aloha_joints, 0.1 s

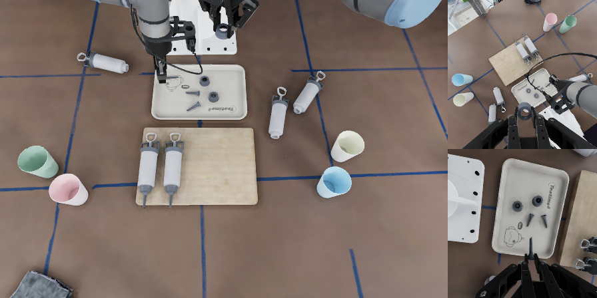R joints 17 -59 111 -102 95 -19, 292 -116 95, 8 -8 -99, 99 13 7, 19. L joints -34 -146 -117 -48 -112 -31, 365 59 346, 0 0 -100, -58 -81 0, 32. Camera 861 11 809, -41 6 -91, 6 100 4
[-0.588, -2.557, -2.046, -0.839, -1.961, -0.538, 0.37, 0.289, -1.028, 1.937, -1.779, 1.661, -0.338, 0.22]

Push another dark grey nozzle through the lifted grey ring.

[-0.548, -2.733, -1.861, -0.858, -1.934, -0.569, 0.00, 0.245, -1.219, 2.086, -1.359, 1.448, -0.093, 0.00]
